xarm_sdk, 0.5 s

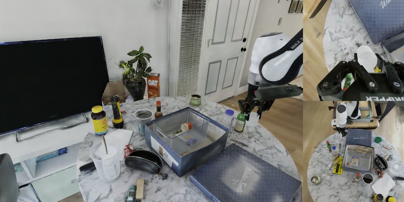R 381 -141 190, -5 -12 -99, 67 73 -12, 46. Camera 252 595 587, 65 -61 -45, -69 -72 -2
arm.set_servo_cartesian([380.9, -141.5, 190.3, -173.2, 2.4, 137.9])
arm.set_gripper_position(446)

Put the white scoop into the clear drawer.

arm.set_servo_cartesian([450.6, -111.6, 202.4, -169.3, 1.8, 147.5])
arm.set_gripper_position(60)
